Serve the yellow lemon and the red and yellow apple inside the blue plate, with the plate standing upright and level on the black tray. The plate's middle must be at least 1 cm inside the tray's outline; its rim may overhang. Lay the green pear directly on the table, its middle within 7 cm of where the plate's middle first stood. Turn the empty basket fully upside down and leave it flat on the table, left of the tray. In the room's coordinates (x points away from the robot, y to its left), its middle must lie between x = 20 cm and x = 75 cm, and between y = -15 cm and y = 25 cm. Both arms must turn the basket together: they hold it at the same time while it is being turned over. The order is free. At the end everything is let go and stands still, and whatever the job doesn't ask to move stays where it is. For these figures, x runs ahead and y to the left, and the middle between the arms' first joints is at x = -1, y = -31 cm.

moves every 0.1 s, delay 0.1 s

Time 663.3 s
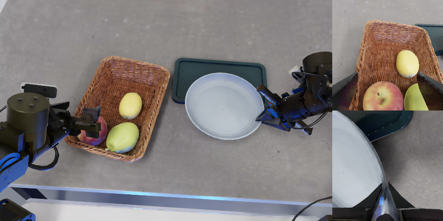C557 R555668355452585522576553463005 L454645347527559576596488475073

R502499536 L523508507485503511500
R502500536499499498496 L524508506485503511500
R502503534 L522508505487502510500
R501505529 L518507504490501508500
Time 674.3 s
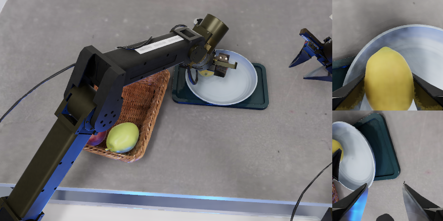C557 R578649375454587519578550462044 L526672401527582551593491464054

L500501499500500500512
hold
hold
L500498501
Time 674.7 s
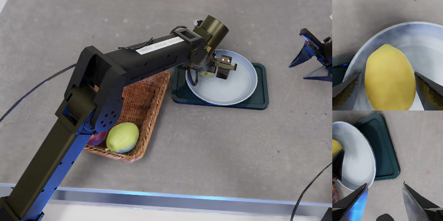C557 R578649375454587519578550462044 L526673401526582551593492464066

L500497501
L498490496
L496483491
L492473484
L489469479500501500500
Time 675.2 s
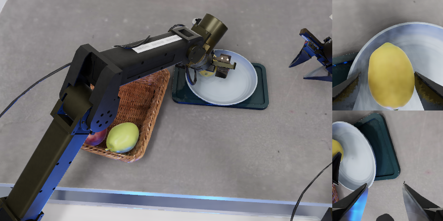C557 R578649375454587519578550462044 L524668398527582551593492465066

L487472476497504502500
L484476476495507503500
L480483474493510504505
L476486474492511504505
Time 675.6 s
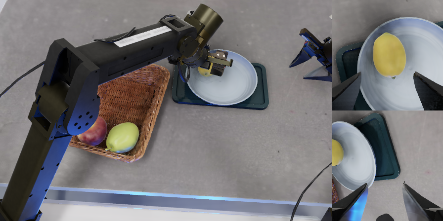C557 R578649375454587519578550462044 L519658390528584546591492459067

L474490474491511504505
L474492473491512505500
L474494472491513505505
L473495472491514505500
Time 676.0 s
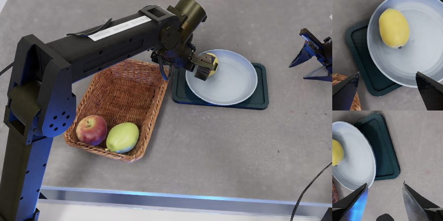C557 R578649375454587519578550462044 L509654381528590533585492448073

L473495472491514504505
L473495472491514504500
L473494472490514504500
L473494471490514505500
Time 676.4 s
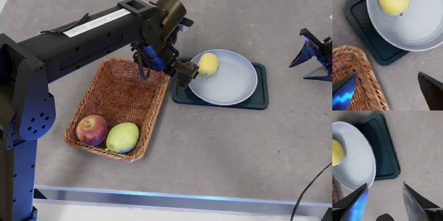C557 R578649375454587519578550462044 L499652373528594519577490436078

L472494471490514505505
L472494470490515504505
L472494470490514504505
L472494470490514504500
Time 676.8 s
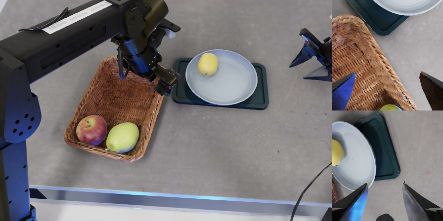C557 R578649375454587519578550462044 L489650364524597505566487426083

L473493470490513504500
L473493470490513503500
L474493470491512503500
L477493473492510502500
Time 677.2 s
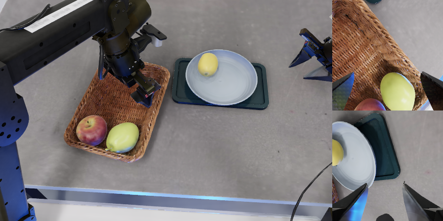C557 R578649375454587519578550462044 L479648355518598492556483419084

L482494478494507501500
L486495482495506501500
L488496484495505500500
L489496486496504500500
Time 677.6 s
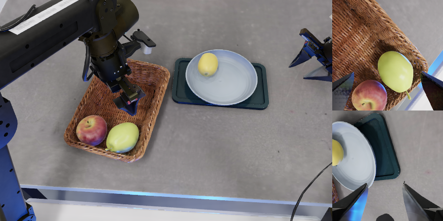C557 R578649375454587519578550462044 L473647350515598486550481416084

L491496487496503500500
L495496489497503500500
L495497490497502500500
L494497490497502500500
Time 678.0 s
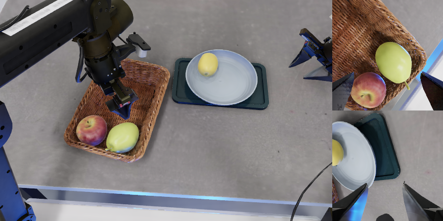C557 R578649375454587519578550462044 L471646348514598484548480415084

L492497489497502500500
L492497489497502500500
L495497492497501500500
L498497494
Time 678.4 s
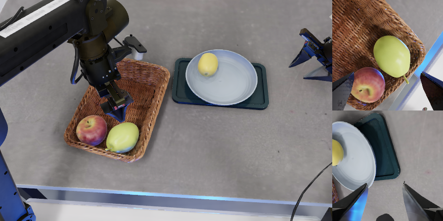C557 R578649375454587519578550462044 L468646346513598483547479414084

L499498495
L499498495
L499498495
L499498495
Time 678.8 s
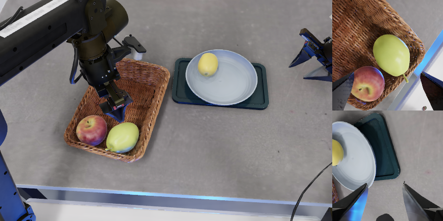C557 R578649375454587519578550462044 L468645345513598482547478415084

L500499496
L500499498
hold
hold
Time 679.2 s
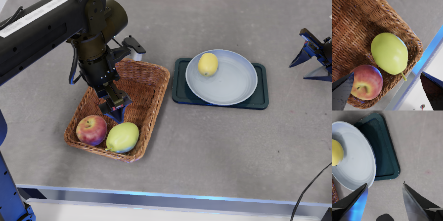C557 R578649375454587519578550462044 L468645345513597481547477415084

hold
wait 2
L503508497502497502500
L505515494504494504500
L507524493506491506500
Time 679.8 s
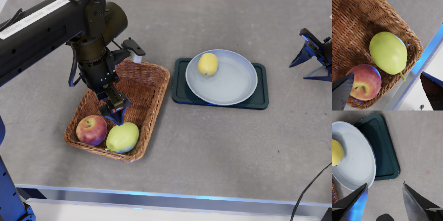C557 R578649375454587519578550462044 L469648342512598482549478416084

L508530494508488508500
L507531497507490506500
L506527500505494503500
L503521503504497501500
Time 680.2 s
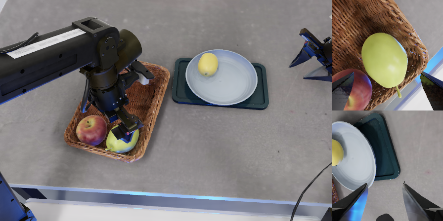C557 R578649375454587519578550462044 L470658339507599488559486420084

L503517503503499500500
L503515503
L502513503
L502512502
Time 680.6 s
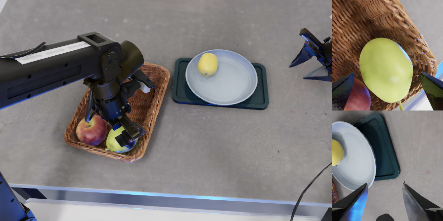C557 R578649375454587519578550462044 L471664339507599490559487420084

L501509502
L501508502
L501508502
L501510502
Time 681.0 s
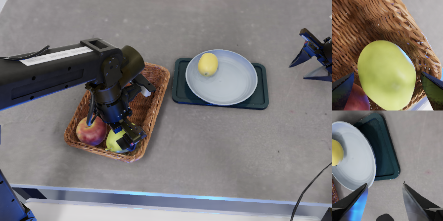C557 R578649375454587519578550462044 L471666339508599490559487420084

L501509501
L501506501501499501464
L501503502501499501464
L500502502501500501477
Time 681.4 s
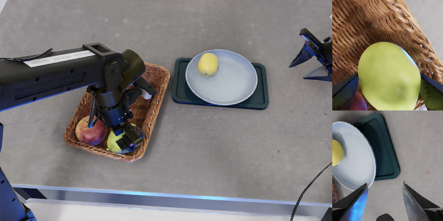C557 R578649375454587519578550462044 L472668338508599490559487420069

L500502502501500501480
L500502502501500501481
L500502502501500501481
L500502502
L500502502
L500502502
L501501501
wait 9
L501492501
L502482501
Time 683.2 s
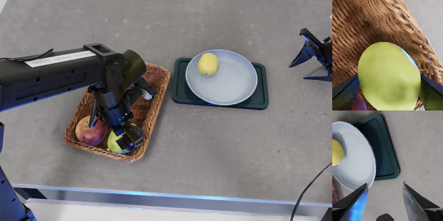C557 R578649375454587519578550462044 L472668339507599491559488420068

L508469500
L512461496
L520465495
L524473494498498501490
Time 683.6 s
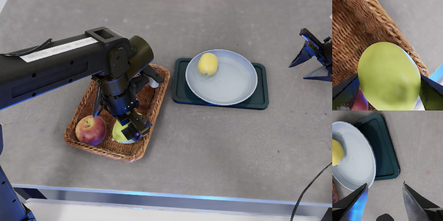C557 R578649375454587519578550462044 L478657341508599493558490420068

L529484495498498501490
L531490496
L532495497
L532497497499498500490
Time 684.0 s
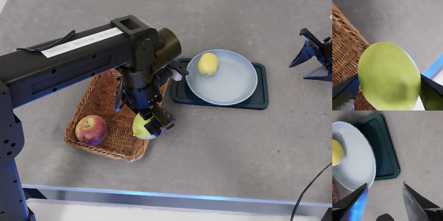C557 R578649375454587519578550462044 L491653340508599493559490420068

L532498497
L533498498
L533499499499498500490
L532499498
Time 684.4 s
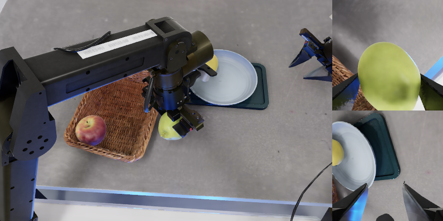C557 R578649375454587519578550462044 L505654340509599494560489421068

L531500498
L531502498499498501490
L529508498
L528512498500498501490
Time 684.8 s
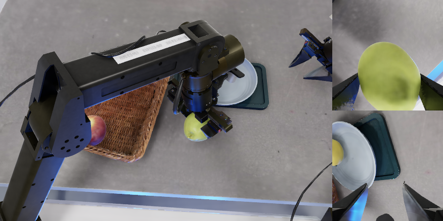C557 R578649375454587519578550462044 L519656340510599494561489421068

L522518498
L516519499
L510515501
L506512501
